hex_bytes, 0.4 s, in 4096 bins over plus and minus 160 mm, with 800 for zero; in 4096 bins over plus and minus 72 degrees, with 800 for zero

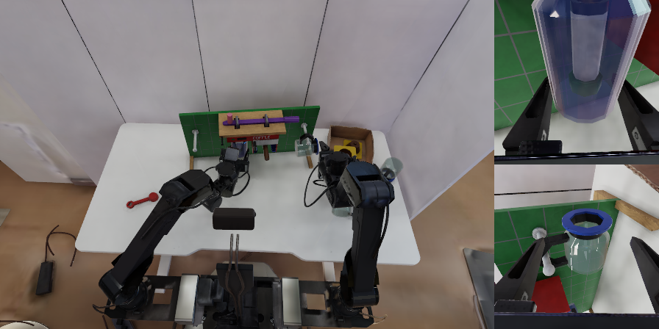R 269 863 639, -5 37 93, 9 93 -37, 91. L -30 873 668, 24 6 97, 97 0 -24, 61. Camera 992, 0 82 57, 100 0 0

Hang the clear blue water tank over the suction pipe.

8008008008008008000BA7FD7F97FD6897FE81BCCF
